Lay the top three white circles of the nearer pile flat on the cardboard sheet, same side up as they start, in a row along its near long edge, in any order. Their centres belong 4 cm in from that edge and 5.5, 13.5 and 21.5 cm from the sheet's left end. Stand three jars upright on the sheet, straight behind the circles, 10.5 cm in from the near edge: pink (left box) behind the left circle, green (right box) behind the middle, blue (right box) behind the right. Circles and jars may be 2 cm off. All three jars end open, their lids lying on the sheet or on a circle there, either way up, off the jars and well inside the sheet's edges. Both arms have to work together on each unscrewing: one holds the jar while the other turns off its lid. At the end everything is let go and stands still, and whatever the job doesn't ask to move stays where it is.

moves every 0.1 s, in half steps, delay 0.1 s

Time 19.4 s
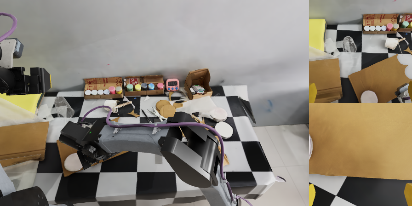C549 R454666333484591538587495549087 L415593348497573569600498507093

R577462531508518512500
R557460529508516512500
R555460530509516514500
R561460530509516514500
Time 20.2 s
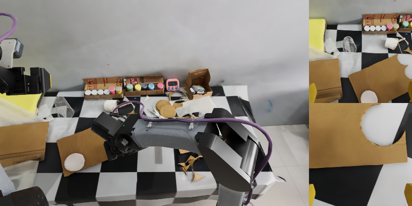C549 R476664338487590541593497538087 L415593348497573569600498507093

R582472528508516510500
R562470526508512510500
R556468526508510510500
R560472523508510510500
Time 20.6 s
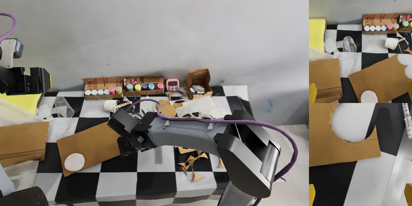C549 R487663341489590542595497530087 L415593348497573569600498507093

R580476525507512508500
R561474521507510508500
R557472522507508508500
R561476519507508508500
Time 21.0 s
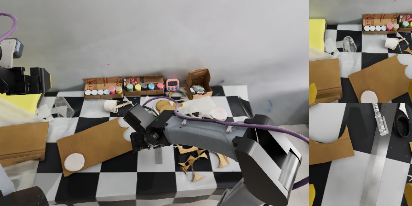C549 R498662344491590543597498524087 L415593348497573569600498507093

R582480520507510506500
R561478519507508506500
R557478518507506506500
R561480519507506506500
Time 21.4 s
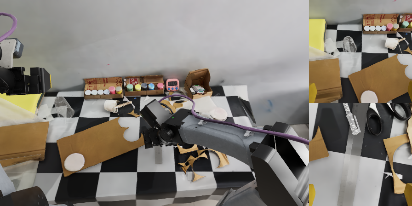C549 R509662346494590544598498518087 L415593348497573569600498507093

R584484520507510506500
R560480517507506506500
R555480518509504506500
R559480519507504506500
